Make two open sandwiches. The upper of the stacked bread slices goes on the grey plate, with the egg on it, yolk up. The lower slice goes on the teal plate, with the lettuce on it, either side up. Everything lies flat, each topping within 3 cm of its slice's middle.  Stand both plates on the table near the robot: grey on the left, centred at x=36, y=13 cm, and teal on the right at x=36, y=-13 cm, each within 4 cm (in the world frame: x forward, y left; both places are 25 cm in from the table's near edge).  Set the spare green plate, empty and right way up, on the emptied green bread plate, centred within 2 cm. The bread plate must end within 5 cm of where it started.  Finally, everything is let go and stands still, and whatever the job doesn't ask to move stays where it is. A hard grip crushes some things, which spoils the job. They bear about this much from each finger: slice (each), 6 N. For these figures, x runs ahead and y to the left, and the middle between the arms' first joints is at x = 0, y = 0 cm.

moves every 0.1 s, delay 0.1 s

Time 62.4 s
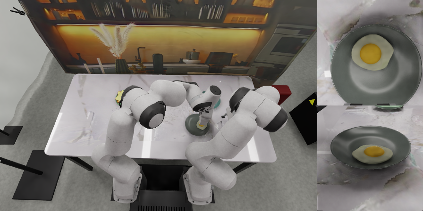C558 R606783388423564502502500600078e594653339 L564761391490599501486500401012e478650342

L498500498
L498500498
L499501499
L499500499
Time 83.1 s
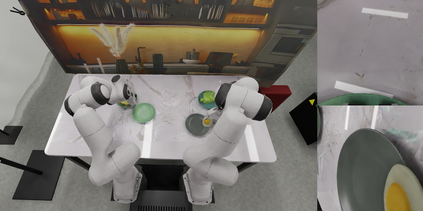C558 R580783393425562479561578514078e581651348 L445791451532594513517508402015e411666361

R498496500502502502500 L499498500
R498496500502502501500 L499497499
R499496499 L499498498
R499497498 L499498498
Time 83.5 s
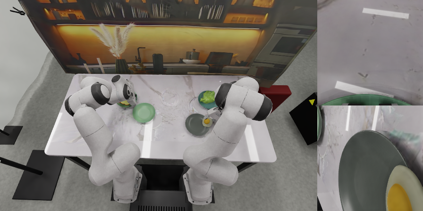C558 R579783393424562480560579514078e581651347 L445791452532594513517508402015e411667362

R499498498 L500498498
L500498498
L500498498
L500498498
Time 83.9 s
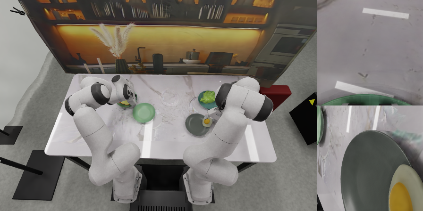C558 R579782393423562482560579514078e581650346 L445791452532594513517508402015e411667362

R499502501 L500498498
R500502501 L500498498
R500502501 L500498498
R501502501 L500498498
R501502501 L500499497
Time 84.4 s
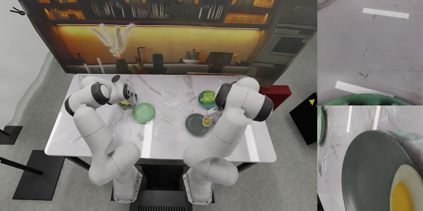C558 R579782393423561482560579514078e581650346 L445791452532594513517508402015e411667362

R501502501 L500499497
L500500497
hold
hold
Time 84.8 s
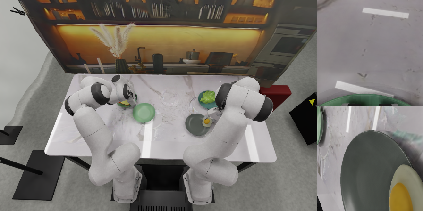C558 R579782393424562482560579514078e581650346 L445790451532594513517508402015e411666361

hold
R500501500500500500495
R500501500500500500495
R500501500500500500495
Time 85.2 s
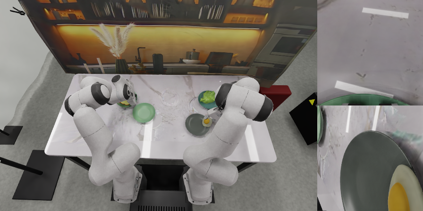C558 R579782393424562482560578514071e581650346 L445790451532594513517508402015e411666361

R500501500500500501495
R500501500500500501495
R500501500500500501495
R500501500500500501495
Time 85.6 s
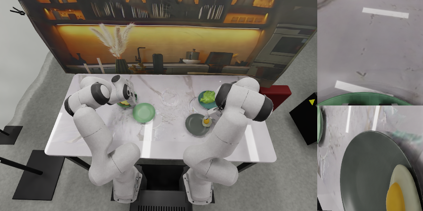C558 R579782393424562482560578514061e581650346 L444790451532594513517508402015e411666361

R500501500500499500495
R500500500500499500495
R500500500500499500495
R500500500500499500495
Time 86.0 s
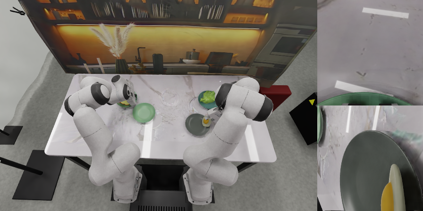C558 R579782393424562482560579514047e581650346 L444790451532594513517508402015e411666361

R501500500500500500495
R501500500500500500495
R501500500500500500495
R501500500500500500495
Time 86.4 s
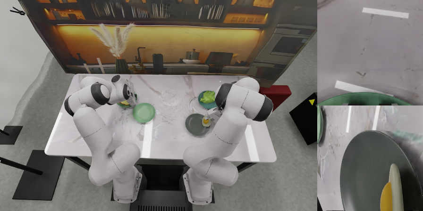C558 R579782393424562482560579514035e581650346 L444790451532594513517508402015e411666361

R501500500500500500495
R501500500500500500495
R501500500500500500495
R500500500500500500495
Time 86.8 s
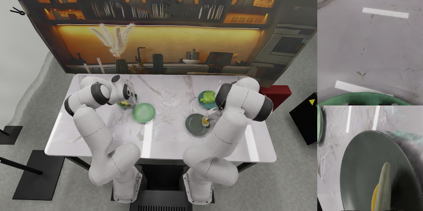C558 R579782393424562482560579514023e581650346 L444790451532594513517508402015e411666361

R500500500500500500495
R500500500500500500495
R500500500500500500495
R500500500500500500495
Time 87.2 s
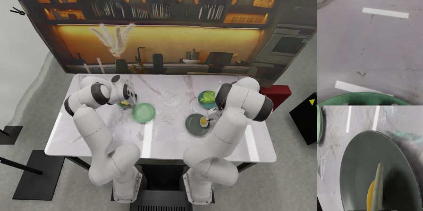C558 R579782393424562482560579514007e581650346 L444790451532594513517508402015e411666361

R500500500500500500495
hold
hold
R500500500500500500508
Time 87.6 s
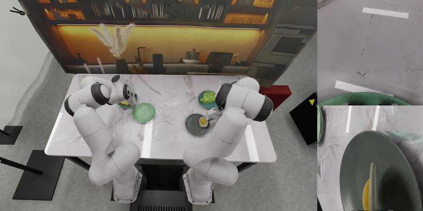C558 R579782393424562482560579514004e581650346 L444791451532594513517508402015e412666361

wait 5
R500491500 L497500500499500506500
R500481500 L493501499497499512500
R500474500 L491501499496499518500
R500468500 L492499500496498521500
R500469498 L492495502496498522500
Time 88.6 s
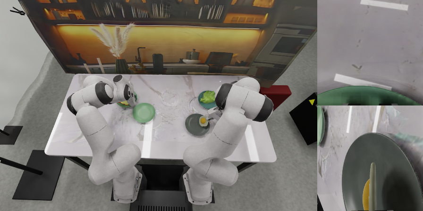C558 R579780393423562482560579515004e580649345 L443792450523597510516507402015e417665362

R500472496 L490495502497497522500
R500479494 L486495502498498516500
R499486492497500499500 L483495502499498510500
R499490491497500499500 L480495502500498506500
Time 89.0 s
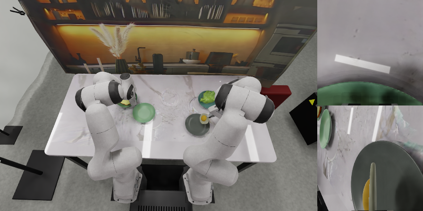C558 R579774395423562484560579517004e579647343 L442791449506600507516506401015e427661364

R499492491497500499500 L478496501500498504500
R499492491497500499500 L480496501501499503500
R499492492497500499500 L483496501
R500492493 L491486502
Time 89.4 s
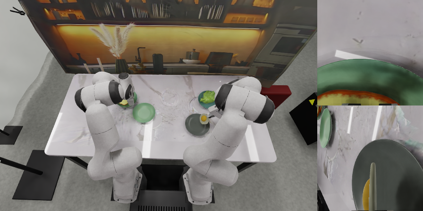C558 R579774394423562483560579516004e579646342 L437791449503600507518506402015e427660363

R500493496 L499476502
R500496498 L501462501499498501500
L501452499497494501500
L500460497498494500500
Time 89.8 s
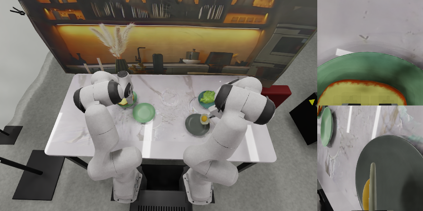C558 R579772393424562482560578514004e578645340 L436786450502600507518506402015e427658361

R499502500 L493471494496488499500
R500502501 L487484490493482497500
R500502501 L482492488491477496500
R500502501 L479494489491474495500
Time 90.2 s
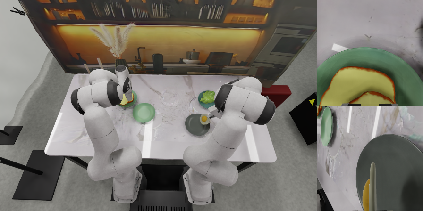C558 R579772392424562482560578514004e578644340 L433777448502600501529501404015e428653356

R500502501 L478493492491473495500
R500502501 L478492495491473495500
R500502501 L479491496492473495500
R500502501 L479491497492473494500
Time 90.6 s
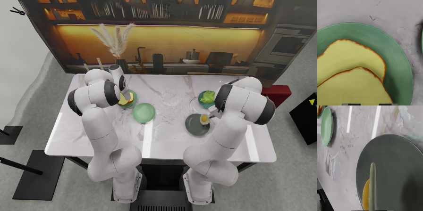C558 R579772393424562482560578514004e578644340 L426776444508599492552489416015e426652355

R500502501 L479491496492473494500
R500502501 L478491496493474493500
R500502501 L477491497493474493500
R501502501 L477491497494473492500
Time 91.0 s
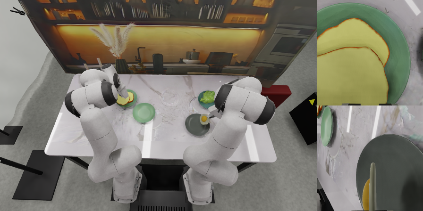C558 R579772392424562482560578514004e578644340 L420774442518597486571478433015e423652354

R501501501 L478491497494473492500
R501501502 L478492497495473491500
R501500502 L478492497495473491500
R501500502 L478492496496473490500
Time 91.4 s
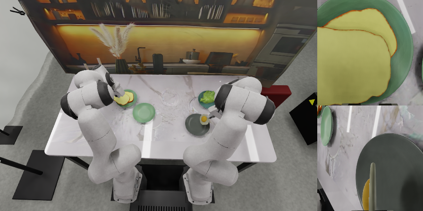C558 R579772392424562482560579514004e578645340 L413772439530594486583467455015e419652353

R501500502 L477491496496473490500
L477491496496473490500
L477491497497473490500
L479491498498475491500
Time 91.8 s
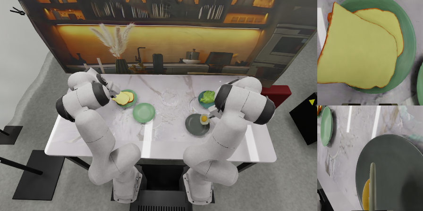C558 R579772393424562482560578514004e578645341 L407770437543590491588456480015e415652350

L485492499499481493500
L487493499499484494500
L490493498499485495500
L491494498499486495500
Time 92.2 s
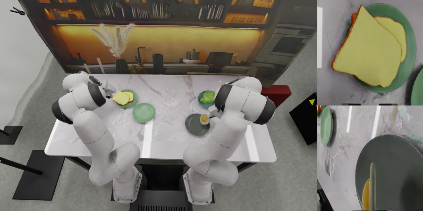C558 R579772393424562482560578514004e578645341 L401769436551586499586449497015e411652348

L493495498499489497500
L492495497499490497500
L492495497499490497500
L493495496500490497500
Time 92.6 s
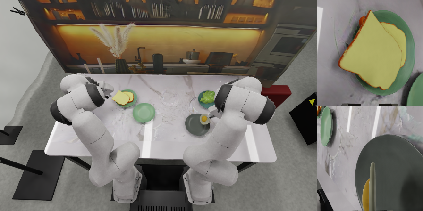C558 R579772393424562482560578514004e578645341 L399768436555584504583445505015e410652347

L493495496500491497500
L494496496500491498500
L495496497500493499500
L497496498499495500500
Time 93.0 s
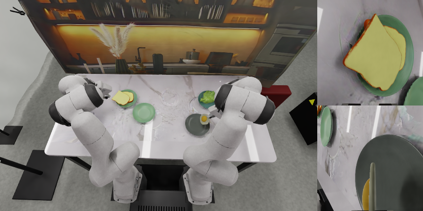C558 R579772393424562482560578514003e578645341 L397768435557582508581442511015e409652346

L498497499499496500500
L499497500500497500500
L499497500
L499498499
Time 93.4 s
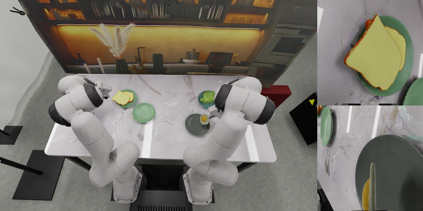C558 R579772393424562482560578514003e578645341 L397767435557582508581442512015e409651346

L499498499
L498499499
hold
hold
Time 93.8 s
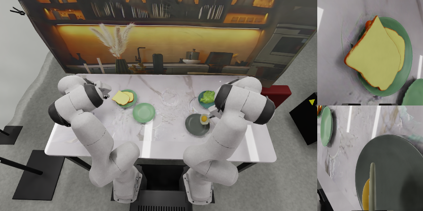C558 R579772393424562482560578514003e578645341 L397767435558581509580442514015e409651346

hold
L501501501
L501501501
hold
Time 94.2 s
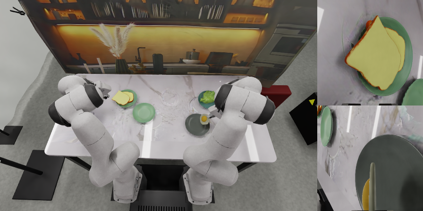C558 R579772393424562482560578514003e578645341 L397767434557581509580442514015e410651346

hold
hold
hold
L498507507501500497540
L497513512502500492540
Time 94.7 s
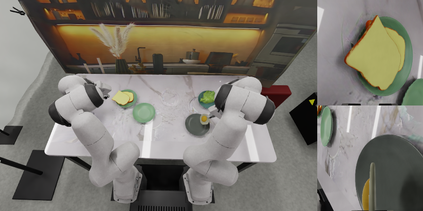C558 R579772393424562482560578514003e578645341 L397767435557581509580442514022e410651346

L495522520503500486540
L492530527504501481527
L494537528504502480515
L496541528505502482500
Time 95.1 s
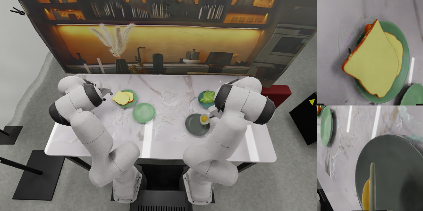C558 R579772393424562482560578514003e578645341 L397771438564576511574435515076e406656349

L502537524505502486500
L508531519504502490500
L509520515504503493500
L508513512504503495500
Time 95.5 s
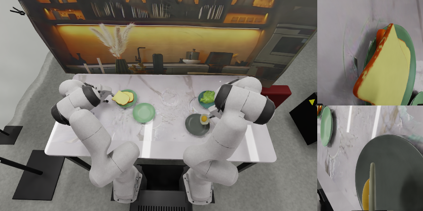C558 R579772393424562482560578514003e578645341 L398782442571569512567428515077e401666355

L509506512504502496500
L510504511503501497500
L512503511503501497500
L513504510503501498500
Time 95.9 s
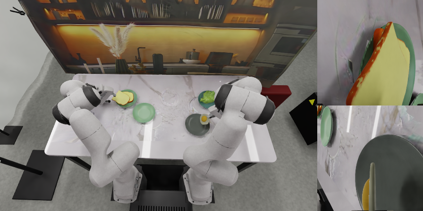C558 R579772393424562482560578514003e578645341 L402783443573567512566426514077e400668356

L514504509503501498500
L515505508
L515506507
L514506506
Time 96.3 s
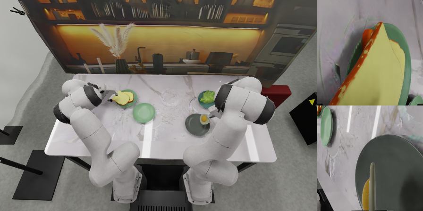C558 R579772393424562482560578514003e578645341 L406783445574567512565425513077e401668357

L509501505503500495500
L504497504503500491500
L499494503504500487500
L497491502505501484500
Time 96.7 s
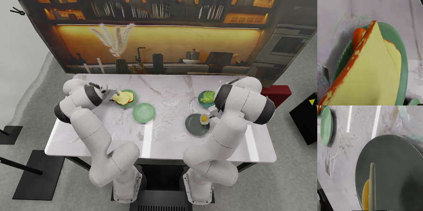C558 R579772393424562482560578514003e578645341 L408783445575565512563424513077e402668357

L495490503506501482500
L495489504507501482500
L496490506507501481500
L498490507507502481500
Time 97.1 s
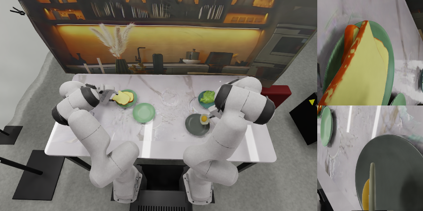C558 R579772393424562482560578514003e578645341 L408780444583554514553416513077e398670355

L499491507507502482500
L499491508507501483500
L498494507506501487500
L497496507505501491500
